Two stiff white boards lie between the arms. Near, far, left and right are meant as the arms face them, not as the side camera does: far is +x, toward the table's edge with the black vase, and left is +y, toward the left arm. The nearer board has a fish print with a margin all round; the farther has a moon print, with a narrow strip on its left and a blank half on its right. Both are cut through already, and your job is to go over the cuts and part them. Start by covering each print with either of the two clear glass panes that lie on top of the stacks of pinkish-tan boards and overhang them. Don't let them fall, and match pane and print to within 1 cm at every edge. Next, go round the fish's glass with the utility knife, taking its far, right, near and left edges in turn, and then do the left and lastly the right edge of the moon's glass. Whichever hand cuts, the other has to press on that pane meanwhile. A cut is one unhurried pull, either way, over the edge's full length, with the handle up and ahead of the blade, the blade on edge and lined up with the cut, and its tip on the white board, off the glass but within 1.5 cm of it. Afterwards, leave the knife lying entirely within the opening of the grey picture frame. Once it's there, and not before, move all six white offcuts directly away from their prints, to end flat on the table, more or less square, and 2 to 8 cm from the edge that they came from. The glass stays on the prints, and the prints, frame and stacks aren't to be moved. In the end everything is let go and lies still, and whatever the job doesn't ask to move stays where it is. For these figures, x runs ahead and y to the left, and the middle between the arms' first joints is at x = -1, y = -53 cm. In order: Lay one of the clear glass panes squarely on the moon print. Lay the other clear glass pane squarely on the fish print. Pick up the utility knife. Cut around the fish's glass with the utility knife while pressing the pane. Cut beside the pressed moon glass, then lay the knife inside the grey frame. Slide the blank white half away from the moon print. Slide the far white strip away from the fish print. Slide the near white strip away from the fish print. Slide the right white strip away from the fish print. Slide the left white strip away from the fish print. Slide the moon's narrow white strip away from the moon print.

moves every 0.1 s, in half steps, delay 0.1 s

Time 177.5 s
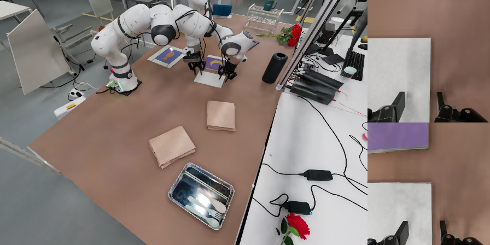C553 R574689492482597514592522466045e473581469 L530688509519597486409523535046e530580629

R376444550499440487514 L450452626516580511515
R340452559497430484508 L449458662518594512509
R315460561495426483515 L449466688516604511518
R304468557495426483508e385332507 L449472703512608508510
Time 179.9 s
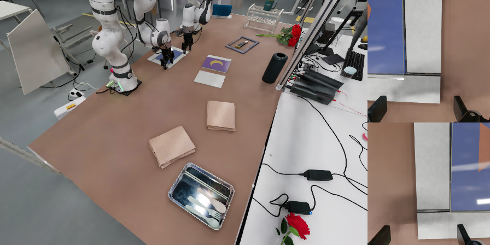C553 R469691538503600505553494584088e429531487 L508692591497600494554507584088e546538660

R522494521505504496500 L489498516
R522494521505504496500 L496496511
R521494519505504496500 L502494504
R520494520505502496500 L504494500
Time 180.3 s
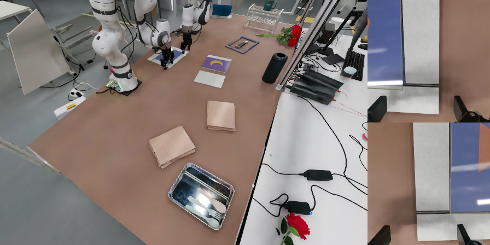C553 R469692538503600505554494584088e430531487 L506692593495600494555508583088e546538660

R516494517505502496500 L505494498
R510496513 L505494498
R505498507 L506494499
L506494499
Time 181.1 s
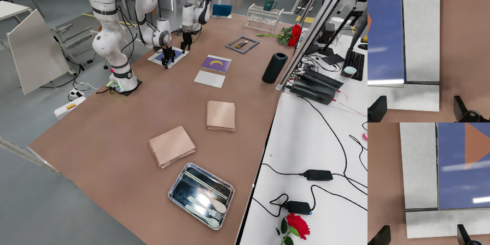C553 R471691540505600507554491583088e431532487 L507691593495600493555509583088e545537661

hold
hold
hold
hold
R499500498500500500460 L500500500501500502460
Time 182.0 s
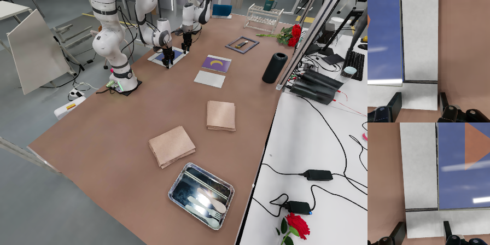C553 R471691540505600507554491583051e431532487 L507691593495600493554509584051e545537661

L498504501
L498504501
L497504499
L497504499
L497504499
L497504499
L497504499
L497504499
L497504499
L497504499
L497504499
L497504499
L497504499
L497504499
L497504499
L497504499
R501500502 L495504498
R504500505 L494504496
R508502509504500498500 L491504489499502503500
R514504516 L488504483497502503500
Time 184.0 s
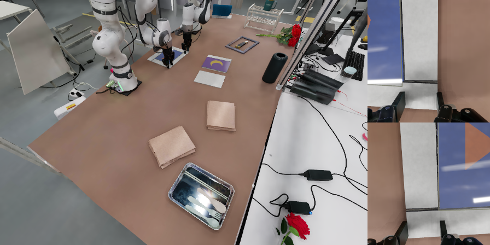C553 R471691540505600507555491583046e431532487 L507691593495600493554509584045e545537662

R520502515505500498500 L493504479
R528500514 L497502473495502504500
R533498510 L502502471495502504500
R538496507 L507502466495502504500
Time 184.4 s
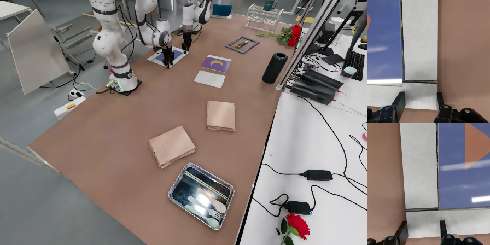C553 R471691540506600508555490583046e431532487 L507691593495600493554509583045e545537662

R542496506 L511502465495502504500
R545496504 L514500463495502504500
R545496504 L518500462495502504500
R545496504 L520500461495502504500
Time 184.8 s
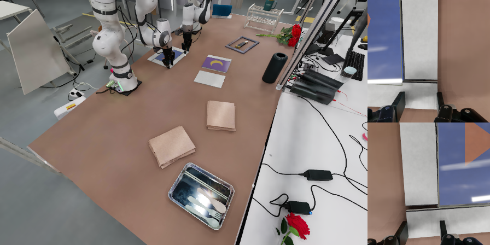C553 R473691539506599508555490583045e431532486 L508691593496600492554509584045e545537662

R541496508 L518500462495502504500
R534494509 L512498462495504504500
R533490510 L508492464496504506500
R530486509 L507488462496504506500
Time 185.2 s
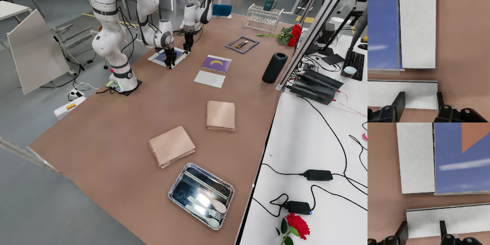C553 R476691538507599508555489583045e432532485 L511691591496600492554509584045e546537662

R535486506 L513486459496504506500
R538486503 L515484459498502505500
R544486500 L518486455498502505500
R546488500 L518486455499502507500
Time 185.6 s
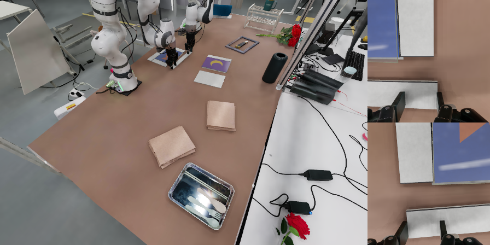C553 R480690536507599508555489583045e433532483 L515690589497600491555509583045e548537663

R536492502 L512490462499502507500
R527494506 L503494468500500509500
R511500504500498504500 L498500481501500508500
R500504500498498505500 L496506491505500507500
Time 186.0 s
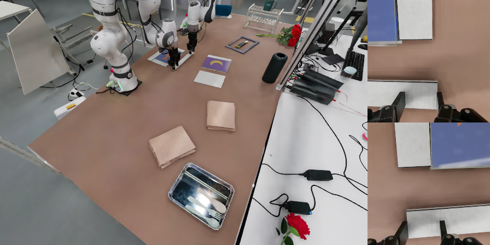C553 R484689534507599508555489583045e433532482 L519689587498600491555509583045e550537663

R497502497498498505514 L498506495505500507514
R493500494498498505514 L500504500505500507514
R492498492498498505528 L502502499505500507528
R492498491498498505516 L503500501503500507515
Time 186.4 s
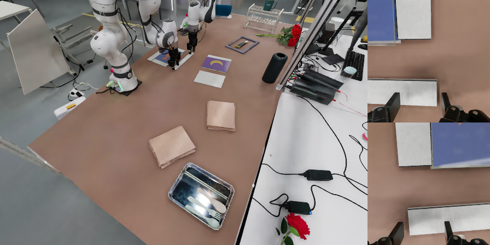C553 R484689534507599508555490583058e433532482 L520689587498600492555508583059e550537663

R492484492498500505514 L500488500503500507514
R490472493 L496476500503500507500
R468464527495498504500 L455468507507500506500
R447460554493498503500e438474527 L419464514510502502500
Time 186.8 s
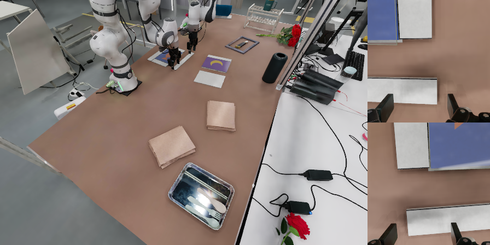C553 R483688535505599510556489582074e432532481 L519688587496600492555508583074e550537664

R415466581487496501507e437474550 L378470529510502498507
R393474595487498499507 L353474538509502496507
R377484593486502497511 L344482553505500496511
R368490588487502495505 L343486566502498495505
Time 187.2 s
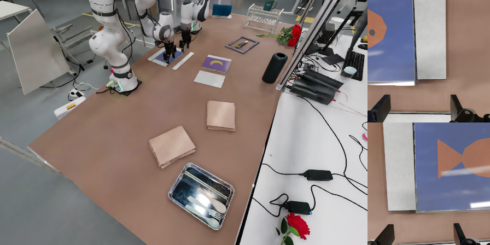C553 R471684551501600509554491584080e429531484 L501686592496600497557505582080e546536663

R358492575488502492507 L358488584498496496507
R354494561490502491500 L372488597496496495500
R350494541493502490500 L389486612492496497500
R348494527497502488500 L399484618487496501500
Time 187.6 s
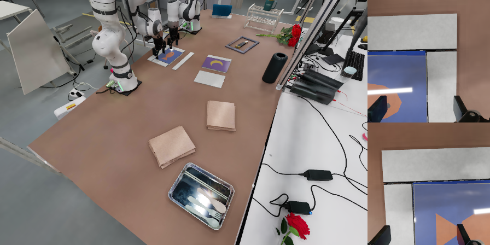C553 R447684567500600508554494584087e425530493 L476686606496600499556503583088e535535662

R380500509499502487500 L426490600488498503500
R411508495499502487500 L453496577488498503500
R461516486497502488500 L481506537490498502500
R494522485499502492500 L499514507492498501500
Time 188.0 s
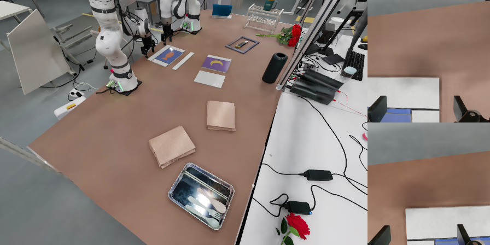C553 R426686571501600508554493584087e418529499 L462687623496600496555505583088e526532666

R510524487499502494500 L505520491495498502500
R510526493 L501522488
R500524500 L494520492
R496520506 L489518494501500506500
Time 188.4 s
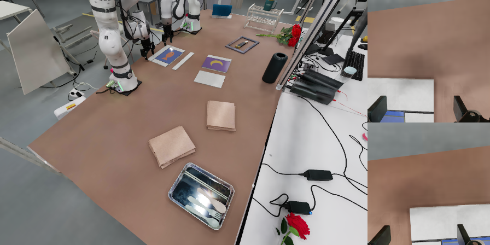C553 R427689569506600507555491583087e419530502 L464689623498600493555507584088e524533665

R496514511 L485514496501500506500
R498508510 L484510494501500506500
R498504510 L483506492501500506500
R500502509 L481506491501500506500
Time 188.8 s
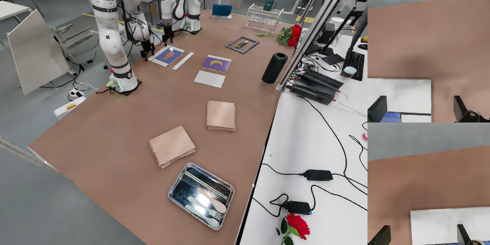C553 R426691569505600507555491583087e421531503 L465691624498600493555507583088e523533665

R500500509 L483504490501500506500
R500500509 L485506491
R501502506 L489506496
R499502503 L495504498
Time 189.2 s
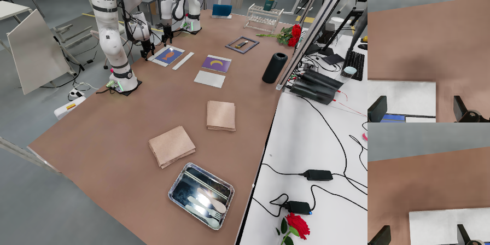C553 R426691569505600507555491583087e422531504 L463691623496600492554509583088e523534663

hold
hold
hold
L502496499
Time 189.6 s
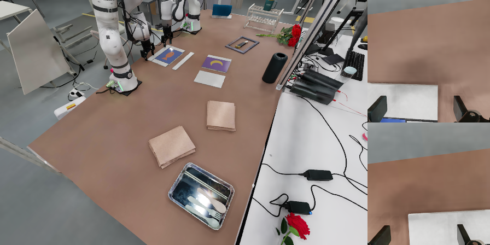C553 R426691570504600508555491583087e422532504 L462692623495600493554508584088e523535662

L502496499
L502496499
L502496499
L502496499
L502496499
L502496499
L502496499
L502496499
L502496499
L503496501
L503496501
L502496499
L503496501
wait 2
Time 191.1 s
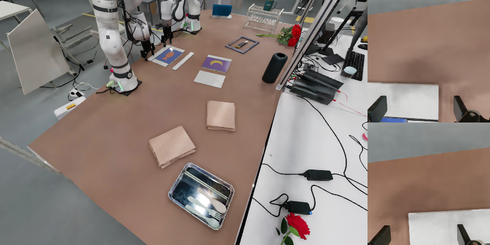C553 R426691570504600507555492583087e422532504 L462691622495600493554509583088e523535662

L503500503
L504502505
L504502505
L503502503
hold
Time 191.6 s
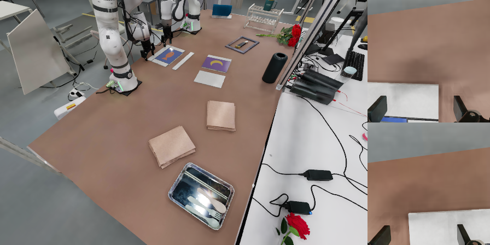C553 R426691570504600507555492583087e422532504 L462691622495600493555509583088e523534662

hold
hold
R500500500500500500460 L502500499500500500460
R500500500500500500460 L502500499500500500460
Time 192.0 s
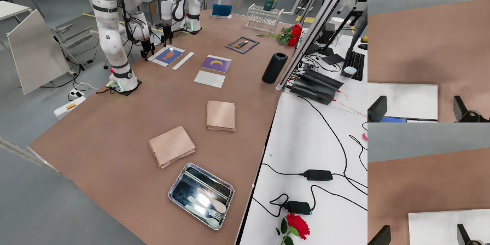C553 R426691570504600507555492583087e422532504 L462691623495600493555509583087e523534662

R500500500500500500460 L502500499500500500460
R500500500500500500470 L502500499500500500471
R500500500500500500486 L502500499500500500487
R499500498500500500494 L503500501500500500495
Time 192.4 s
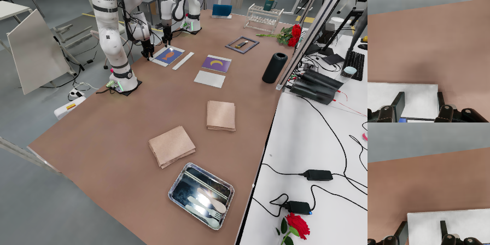C553 R426691570505600507555491583045e422532504 L462691623495600493555509583044e523534663

R499498498
L496502495
L497502497
L497502497
L495502498
L495502498
L495502498
